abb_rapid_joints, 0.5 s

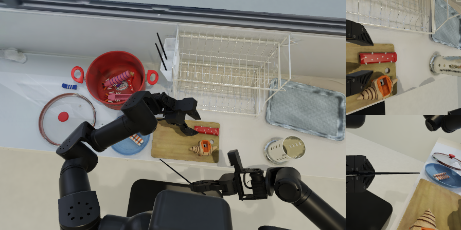R joints 16 -69 14 -138 -104 51 3, 144 -49 86, -19 83 -52, 42 -41 -81, 5. L joints -44 34 -51 -114 6 56 -65, 396 -34 90, -4 -62 -78, -100 6 0, 55. Camera 147 35 1019, 29 4 -96, 13 -99 0
T_ROB_R: MoveAbsJ [15.6,-69.0,14.3,-138.4,-104.2,51.3,3.5], vmax, fine, tool0;
T_ROB_R: g_MoveTo 5.2;
T_ROB_L: MoveAbsJ [-43.8,33.6,-51.2,-114.2,6.3,56.2,-64.6], vmax, fine, tool0;
T_ROB_L: g_MoveTo 55.3;

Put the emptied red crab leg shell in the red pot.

T_ROB_R: g_MoveTo 0.0;
T_ROB_L: MoveAbsJ [-40.5,27.3,-54.2,-109.9,3.5,57.3,-57.6], vmax, fine, tool0;
T_ROB_L: g_MoveTo 50.0;
